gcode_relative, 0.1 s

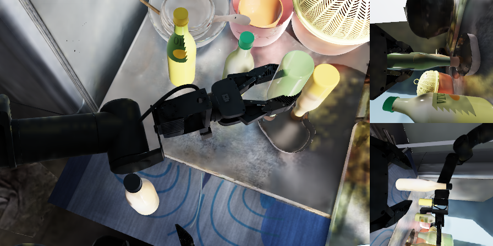R 184 56 97, 78 62 -5, 62 -78 4, 99. L 524 -102 202, 63 -78 0, 78 63 -2, 47. Camera 156 -22 850, 32 12 -94, 36 -93 0

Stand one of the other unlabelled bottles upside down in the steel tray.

T1 G91 G1 X0.5 Y2.2 Z-0.1 A0.0 B0.0 C0.0 S99.5
T2 G91 G1 X0.1 Y-1.6 Z-2.0 A0.1 B-0.5 C-0.1 S1.4
